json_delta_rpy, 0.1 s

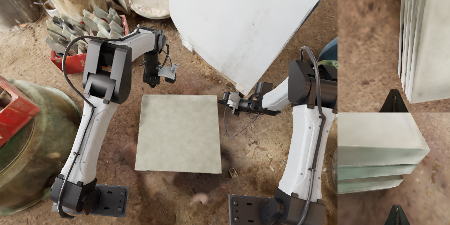R 431 -184 26, 36 78 -52, 92 -20 33, 0. L 458 132 107, -15 5 -99, -99 -5 14, 0. Camera 53 11 776, 38 6 -92, 7 -100 -3

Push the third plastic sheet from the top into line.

{"right": {"position": {"x": -0.7, "y": -2.2, "z": 1.4}, "rotation": {"roll": 0.2, "pitch": 0.2, "yaw": -0.1}}, "left": {"position": {"x": 1.7, "y": 0.8, "z": 1.2}, "rotation": {"roll": 0.0, "pitch": -0.3, "yaw": -0.1}}}
